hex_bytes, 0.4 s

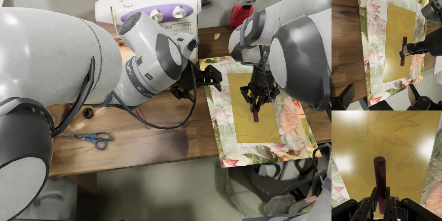R 292 841 462, -3 92 -39, 100 3 -1, 16. L 105 701 436, 57 82 -2, 82 -57 7, 88. Camera 873, -3 88 48, 100 3 0

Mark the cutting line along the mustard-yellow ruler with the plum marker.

80680280F7FE80A7FBFFD805802804800800800000
